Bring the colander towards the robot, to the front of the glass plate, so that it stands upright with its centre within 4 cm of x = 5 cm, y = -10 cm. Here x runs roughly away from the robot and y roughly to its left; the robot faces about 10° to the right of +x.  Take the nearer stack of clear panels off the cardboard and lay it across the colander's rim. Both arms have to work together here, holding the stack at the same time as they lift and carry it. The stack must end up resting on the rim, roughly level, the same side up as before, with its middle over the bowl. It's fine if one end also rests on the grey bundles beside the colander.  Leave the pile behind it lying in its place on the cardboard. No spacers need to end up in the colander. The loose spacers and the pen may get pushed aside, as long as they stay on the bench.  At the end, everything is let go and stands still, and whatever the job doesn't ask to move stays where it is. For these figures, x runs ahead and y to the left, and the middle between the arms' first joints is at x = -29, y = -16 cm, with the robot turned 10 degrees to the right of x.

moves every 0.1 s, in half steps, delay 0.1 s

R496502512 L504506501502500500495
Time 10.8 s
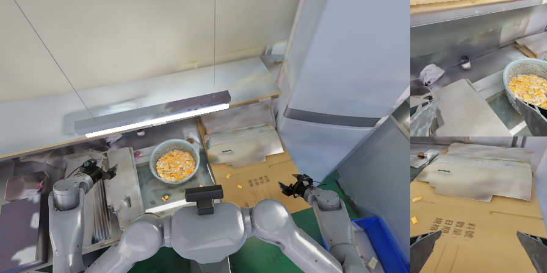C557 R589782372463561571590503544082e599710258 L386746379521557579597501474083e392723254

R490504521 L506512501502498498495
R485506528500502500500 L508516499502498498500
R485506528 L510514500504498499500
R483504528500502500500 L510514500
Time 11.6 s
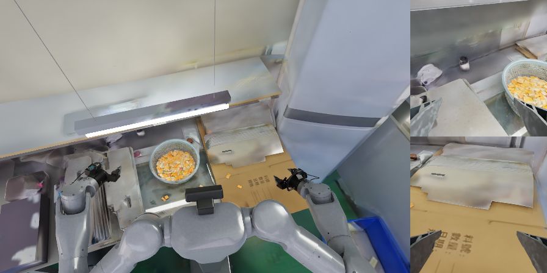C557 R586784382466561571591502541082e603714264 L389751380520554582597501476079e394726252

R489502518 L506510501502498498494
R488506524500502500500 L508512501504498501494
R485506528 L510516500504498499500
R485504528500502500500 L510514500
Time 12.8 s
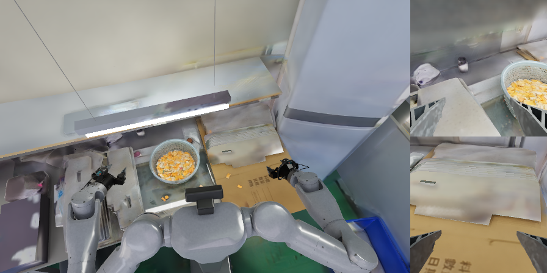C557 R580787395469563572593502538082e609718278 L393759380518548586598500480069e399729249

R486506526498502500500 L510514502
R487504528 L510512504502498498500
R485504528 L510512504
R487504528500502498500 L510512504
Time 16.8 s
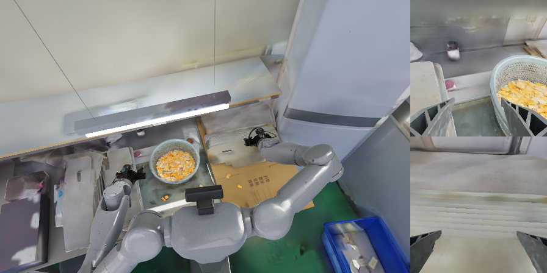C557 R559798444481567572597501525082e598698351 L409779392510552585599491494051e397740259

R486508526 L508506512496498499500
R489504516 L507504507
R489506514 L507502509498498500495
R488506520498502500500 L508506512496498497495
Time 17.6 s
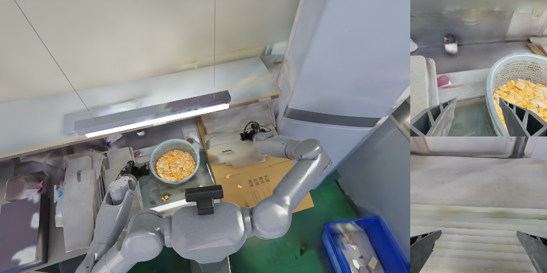C557 R555800454483568571597501522082e591701359 L412781396508557582599489498047e396744266

R484508526498502498500 L510508512494498499500e503516521
R484508524 L512504514496498497500
R487504516 L507502509
R491506515 L505502509498498500500
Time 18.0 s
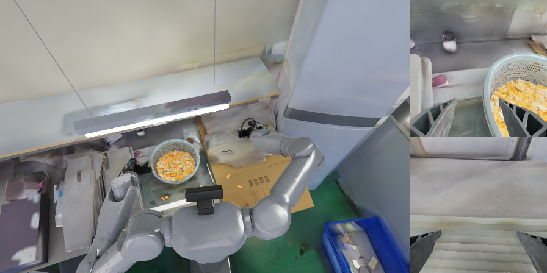C557 R552801459485568571598500521082e587703362 L414782398507559580599488500047e396746269

R491506517498502500500 L507506509496498499500
R489506518 L509504510
R487504516 L507504509498500498500e489494514
R489504514 L505504507496498497500e485492516
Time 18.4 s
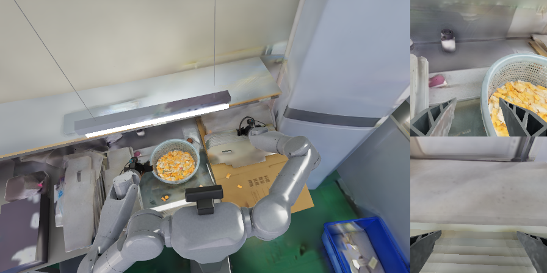C557 R551802462486569571598500520082e584704364 L415783400507560579599487501047e396748272

R490504512500502500500 L503502507
R492504513 L505502507
R490504511 L505504507498500500500
R492504509 L503504505
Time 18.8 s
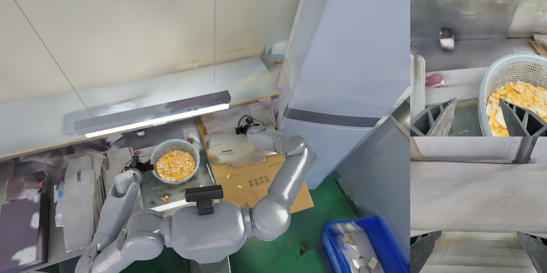C557 R550803465487569571598500519082e582706366 L416784401507562578599486502047e394747274

R493504507 L503502505498498500500e490492512
R495502507 L503502505e488490512
R493502507 L503500505
R493502507 L503502505498500500500
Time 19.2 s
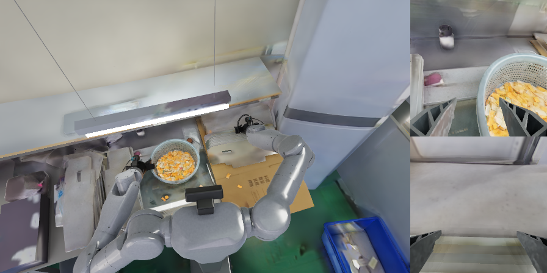C557 R549803466487569571598500519082e580707366 L417785402506563578599486503047e393746276

R493504507498502500500 L501502504
R495502507 L501500504
R493502507 L504502503
R495502507 L504504503498500500500e490490511
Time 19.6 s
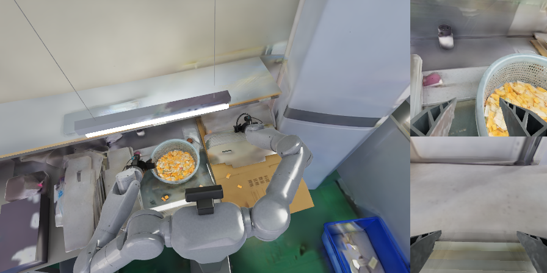C557 R548803468487569571598499518082e579707367 L417785402506563577599486503047e393746277

R493504507 L503504505e488490512
R493502507 L499500504498498502500
R493504507 L501500504
R495502505 L506500503
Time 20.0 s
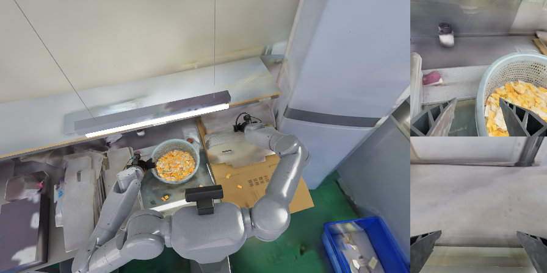C557 R548804469488569571598499518082e577708368 L417785403506564576599486504047e392746279

R496502501
Le493492503
Le493492503
hold
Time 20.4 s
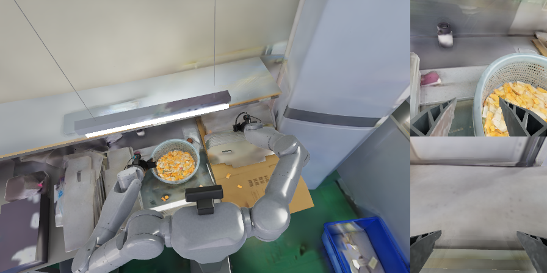C557 R547804470487569571598499518082e577709368 L418785403506564576599486504047e392746279

hold
hold
R500506498 L501512504500500500494
R500514498 L505522507500500500494
R500518498 L505528507
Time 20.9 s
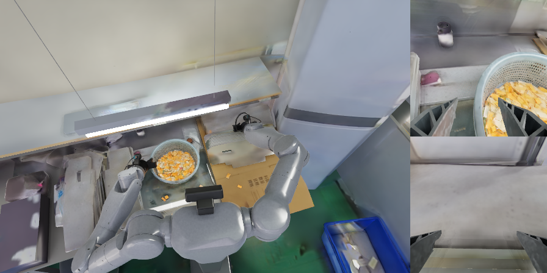C557 R547805470487569571598500518082e577709368 L418787404505564576599487504043e391746280

R498514498 L507522505
R498514498 L505524505
R500516500 L507526507
R500518498 L507528507
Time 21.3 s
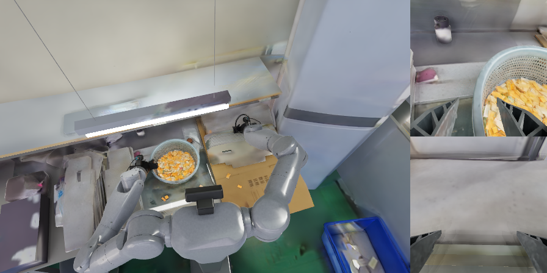C557 R547808469487569571598500518082e576711368 L419792405505565576599487504041e392747281

R500514498 L507522505
R498520498 L504512503500500498460
R500526498 L502504502500500498460
R499520496 L500500502500500500475
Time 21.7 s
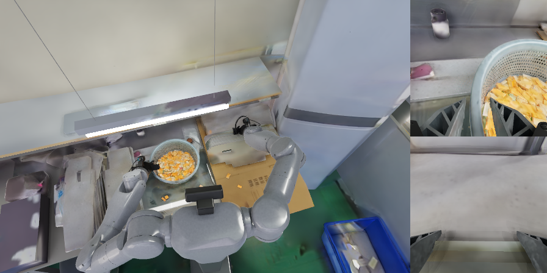C557 R547811469487569571598500518082e575714369 L420796406506565576599486504020e393748282

R505516485 L500498500500500500487
R508516477 L500498500500500498487
R513518472 L500500500500500498487
R517520470
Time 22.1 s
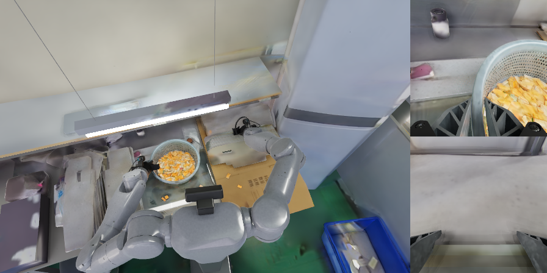C557 R547811469487568572598500518082e575715368 L420796406506565576599486504014e393748282

R516520474 L504498488
R516520478 L506498477
R514520478 L509500471
R516522476 L507500471
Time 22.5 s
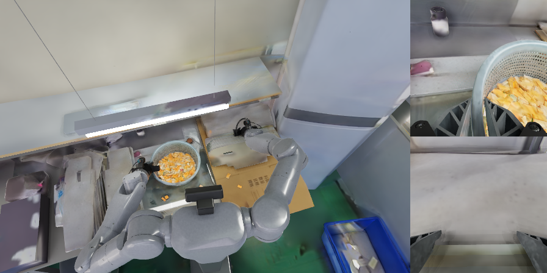C557 R548812467486567573598500518082e577714367 L421796403506565576599485504014e393747279

R516522476 L507500473
R516522476494500497500 L507500473
R516522476494500497500 L507500473
R516522476494500497500 L507500471
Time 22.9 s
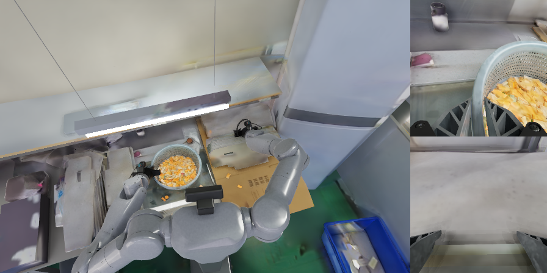C557 R549812466486567573598500519082e578714367 L422796397506565576599485504014e393745274

R514522476494500497500 L507500473
R514522476494500497500 L506500477
R514522478494500497500 L505500483
R514522478494500497500 L505498485
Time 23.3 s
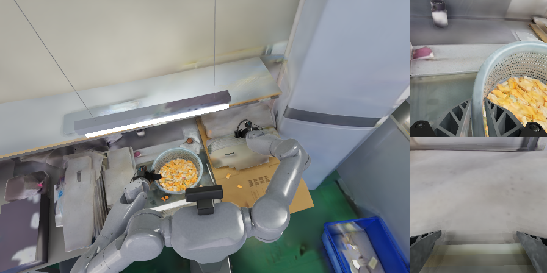C557 R549812465486567573598500519082e579713366 L424796392506565576599485504014e393743270

R514522478494500497500 L503498484
R514522478494500497500 L503498484
R514524478494500497500 L504500487
R514524478494500497500 L504500487
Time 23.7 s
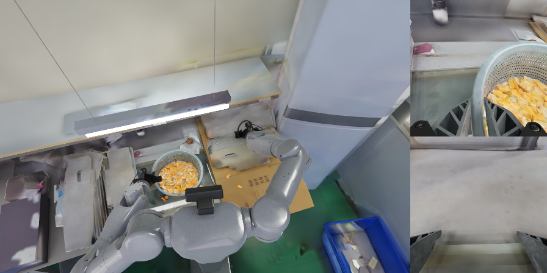C557 R550812464486567573598500519082e579713366 L424796389506565576599485504014e393741267

R514524478494500497500 L504500488
R514524478494500497500 L502500488
R514524478492500497500 L502498490
R514524478492500497500 L504498490
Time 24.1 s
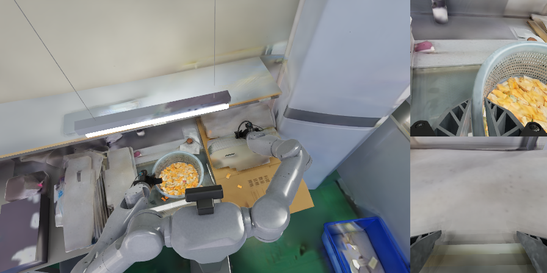C557 R550812464485567573598500519082e580713366 L425796387506565576599486504014e393740266

R514524478494500497500 L503498492
R514524478494500499500 L503500492
R514524478494500499500 L501500492
R514524478492500497500 L503500492
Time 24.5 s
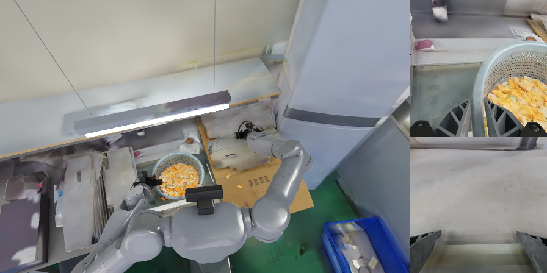C557 R550812463485567573598501520082e580713366 L425796385506565576599486504014e393739264

R514524476492500497500 L502500498
R514524474494500497500 L500500502
R517526472494500497500 L499500504
R517526472492500497500 L499500506
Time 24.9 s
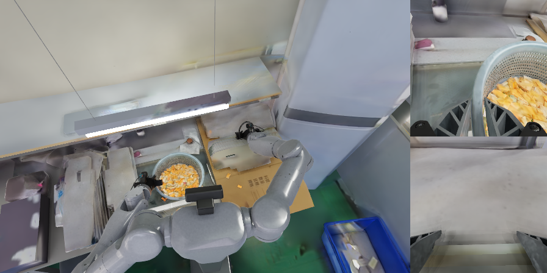C557 R551812463485567573598501520082e581713365 L425796385506565576599486504014e394739264

R517526472492500497500 L499498506
R514526474492500497500 L499498504
R514526476494502497500
R512524478494502497500
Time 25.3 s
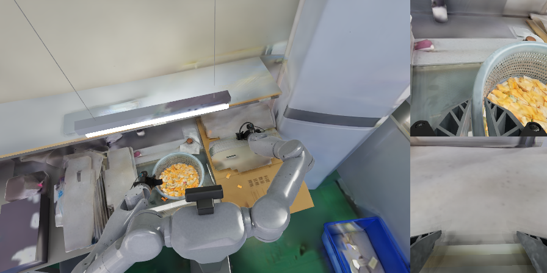C557 R551813462485567573598501520082e582713365 L425796385506565576599485504014e393740264

R512524480492500497500
R510524479492500497500
R510524479494500497500
R509522481494500497500
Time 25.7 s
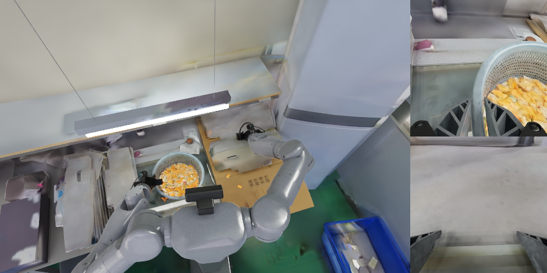C557 R552813461485567573598500520082e582713365 L425796386506565576599485504014e393740264

R509522481494500497500
R509522481494500497500 L500500500500500500527
R509522481494500497500 L500500500500500500527
R509522481494500497500 L500500500500500500520
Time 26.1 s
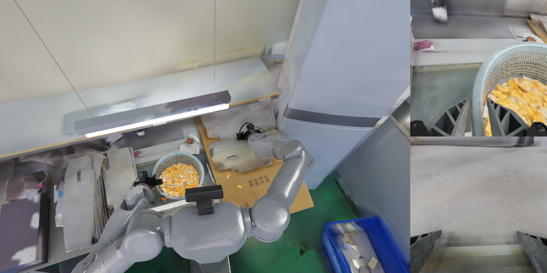C557 R552813461485567573598500520082e582713365 L425796386506565576599485504028e393740264

R509522481494500499500
R509522481494500499500
R509522481494500497500
R509522481492500497500
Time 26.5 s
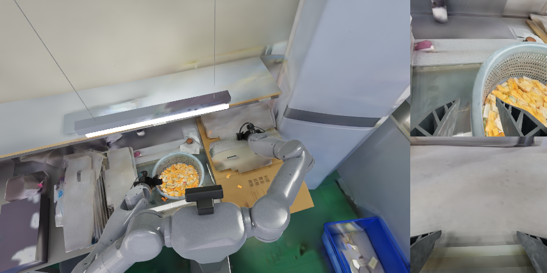C557 R552813461485567573598501520082e582713365 L425796386506564576599485504039e393740265

R509522481492500497500 L503468507501504504507
R509522481494500497500 L506436515503508509507
R507522481 L514436525509514518508
R507522481 L522454528512518522505
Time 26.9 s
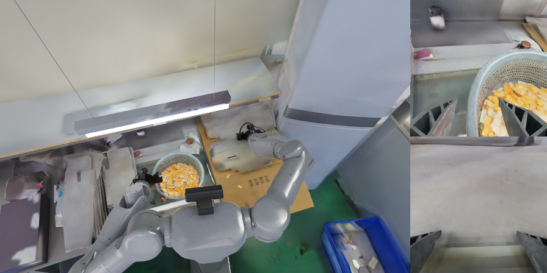C557 R552813461485567573598500520082e582713365 L426788387506564577599490500046e392738266

R507522481494500499500 L530476525510522524507
R507522481494500499500 L532484526512524528505
R509522481494500497500 L535488524512524528508
R509522481494500497500 L534490526512524528506
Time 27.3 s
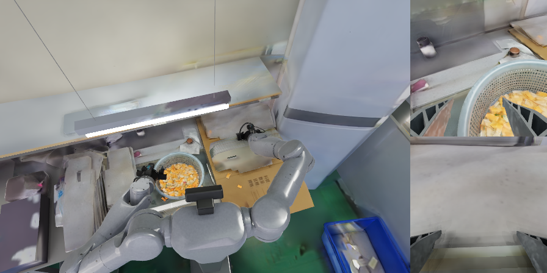C557 R552813461485567573598500520082e582713365 L432783393507558581598509485055e387736274

R507522481494500497500 L534490526512524528507
R507522481494500497500 L536492526512526528505
R507522481494500499500 L534492526512526528508
R507522483494500499500 L532490526512524528506
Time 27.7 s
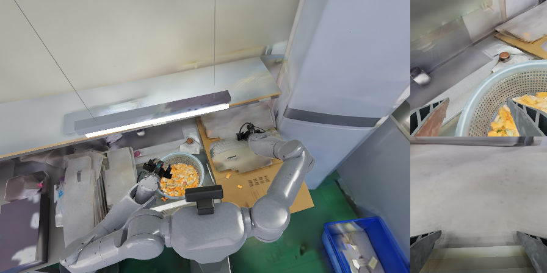C557 R552813461485567573598500520082e582713365 L439781398510552585590532470064e385736282

R507522483494500497500 L532490526512524528507
R507522481494500497500 L534490526512524526505
R507520481494500499500 L534490528512524526507
R507520481494500499500 L534490526512524528505
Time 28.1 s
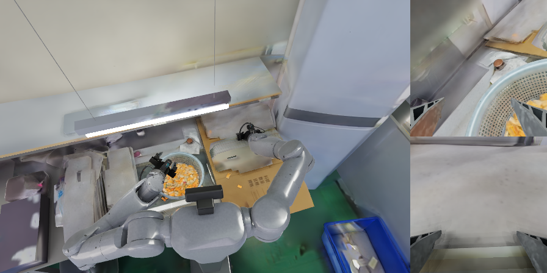C557 R552813461485567573598500520082e582713365 L446778404516547587575552458073e385738289

R507520481494500497500 L539492521512522528508
R507520483494500497500 L546492518512522526506
R507520483494500499500 L558494508512524526500
R507520483494500499500 L565496501514524527500
